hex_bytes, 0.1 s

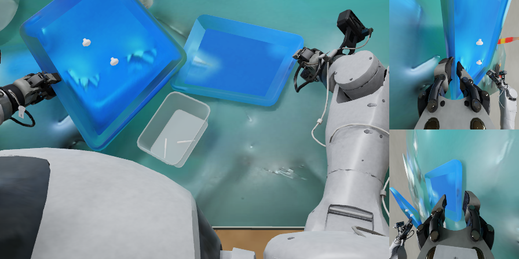R 116 794 554, -34 62 71, 62 72 -33, 40. L -458 710 514, 36 59 72, 71 -67 20, 5. Camera 858, -16 88 44, 98 17 0

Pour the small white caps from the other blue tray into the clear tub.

800800800800800800AA17938C485B81A8FA7C2FFF
